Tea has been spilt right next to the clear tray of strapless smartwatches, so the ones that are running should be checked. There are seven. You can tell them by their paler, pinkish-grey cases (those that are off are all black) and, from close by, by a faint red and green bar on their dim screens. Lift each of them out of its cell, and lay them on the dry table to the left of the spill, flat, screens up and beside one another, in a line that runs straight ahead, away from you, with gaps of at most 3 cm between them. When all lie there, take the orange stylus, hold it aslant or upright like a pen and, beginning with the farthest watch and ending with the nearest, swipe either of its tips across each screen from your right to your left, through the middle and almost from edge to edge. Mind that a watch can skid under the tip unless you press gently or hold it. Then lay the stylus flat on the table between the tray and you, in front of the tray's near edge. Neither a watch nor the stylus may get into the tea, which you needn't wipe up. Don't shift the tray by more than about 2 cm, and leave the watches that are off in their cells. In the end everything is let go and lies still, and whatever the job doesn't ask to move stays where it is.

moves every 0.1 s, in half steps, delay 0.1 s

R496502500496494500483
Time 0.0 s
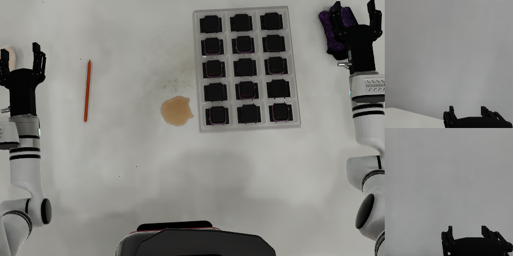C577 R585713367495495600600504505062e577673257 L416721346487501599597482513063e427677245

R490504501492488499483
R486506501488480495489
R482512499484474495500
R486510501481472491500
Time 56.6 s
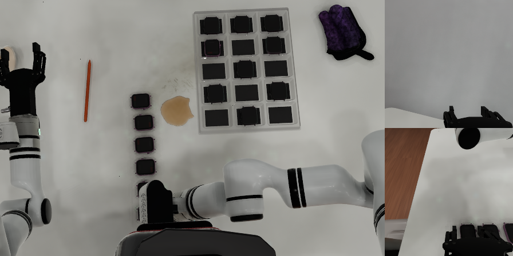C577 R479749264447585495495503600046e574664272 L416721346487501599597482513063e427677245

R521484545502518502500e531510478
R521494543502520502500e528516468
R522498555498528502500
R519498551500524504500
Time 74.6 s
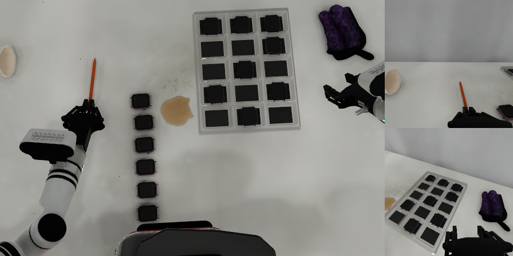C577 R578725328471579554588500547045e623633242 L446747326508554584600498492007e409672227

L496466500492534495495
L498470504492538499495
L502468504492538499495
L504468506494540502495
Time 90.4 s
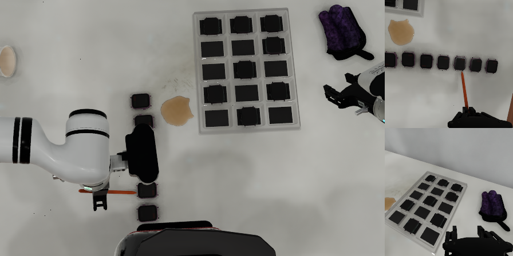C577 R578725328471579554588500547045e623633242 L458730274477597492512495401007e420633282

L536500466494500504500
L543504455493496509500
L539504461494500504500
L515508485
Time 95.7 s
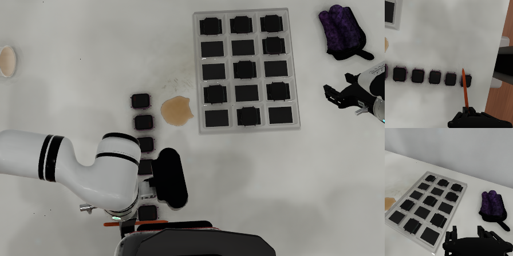C577 R578725328471579554588500547045e623633242 L472729260484598485517488402007e427642281

L562518534507500480495
L562520534507502480495
L560520534507502480495
L560520534507502480495
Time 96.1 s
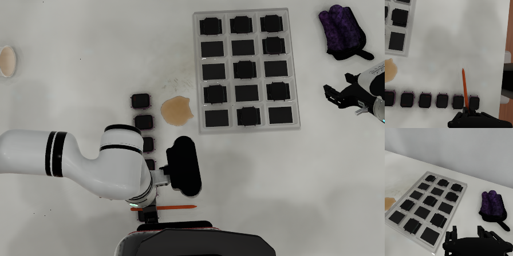C577 R578725328471579554588500547045e623633242 L483732267497599489514490402007e428644281

L562520534507502480495
L560518532507500480495
L560518532505502480495
L562520534505504480495
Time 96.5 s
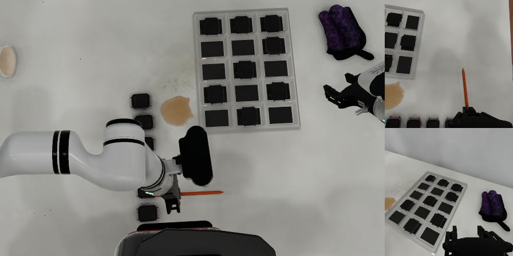C577 R578725328471579554588500547045e623633242 L496736275513599495511493401007e428648279

L562518534505502480495
L562518532505502480495
L562520534505502480495
L562518532505502480495
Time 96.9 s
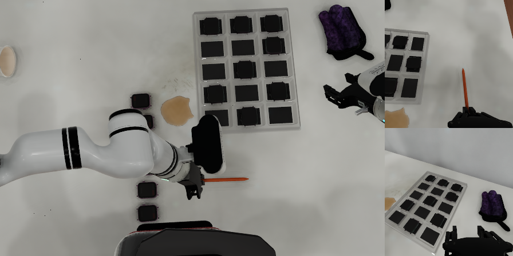C577 R578725328471579554588500547045e623633242 L507740281525597497507495400007e430652277

L562518530505502480495
L564518530505502480495
L560518528503502480495
L551528519501502484495
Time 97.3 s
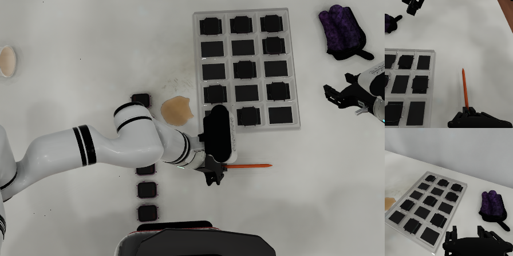C577 R578725328471579554588500547045e623633242 L521744290540592501504500400006e435657274

L545540513499500488495
L534540502500500494495e538512493
L524534494e532504498
L514516499500500498514
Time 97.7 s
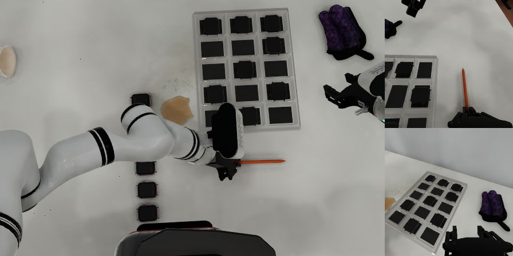C577 R578725328471579554588500547045e623633242 L528752293546589501503500400007e442660272

L506504500500500498512
L502500500500500500509
hold
hold
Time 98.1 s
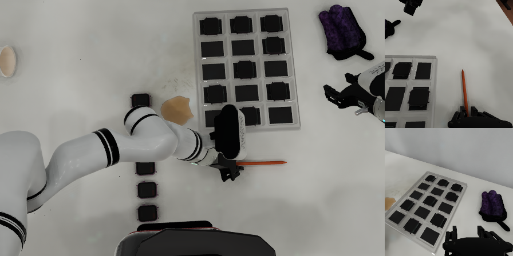C577 R578725328471579554588500547045e623633242 L529753293546589501503500400017e444661272

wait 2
L498484500
L494468500
L476448502
L460432505
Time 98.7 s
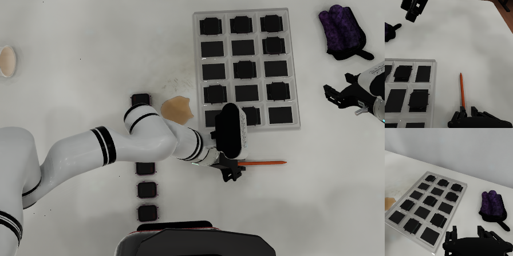C577 R578725328471579554588500547045e623633242 L529748291547588501503499400017e440658274

L447430510e434446527
L439432510e431444521
L451448509
L464464508
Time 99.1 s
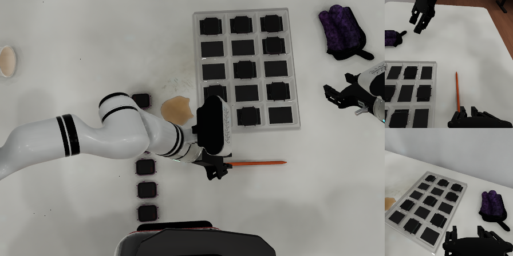C577 R578725328471579554588500547045e623633242 L520734291547588501502500400017e429650278

L480484503
L490496503
hold
hold
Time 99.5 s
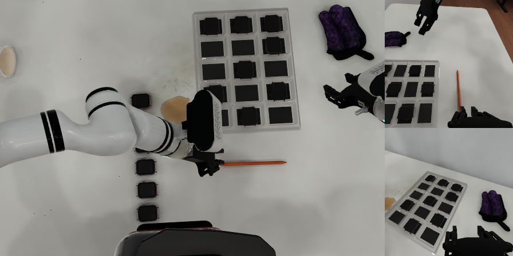C577 R578725328471579554588500547045e623633242 L517731292547588501503500400017e425647278

hold
hold
hold
hold
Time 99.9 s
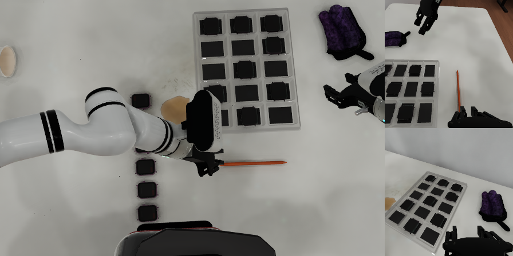C577 R578725328471579554588500547045e623633242 L517731292547589501503500400017e425647278

hold
hold
hold
hold
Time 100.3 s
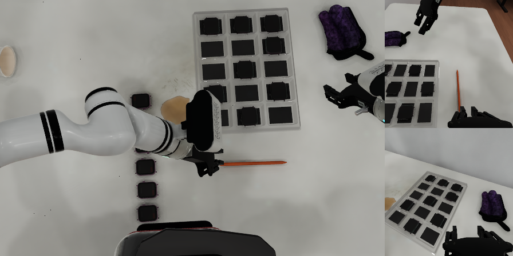C577 R578725328471579554588500547045e623633242 L517731292546589501503500400017e425647278

hold
hold
hold
hold
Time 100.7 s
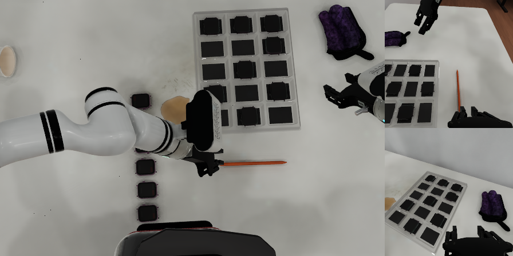C577 R578725328471579554588500547045e623633242 L517731292546589501503500400017e425647278

done
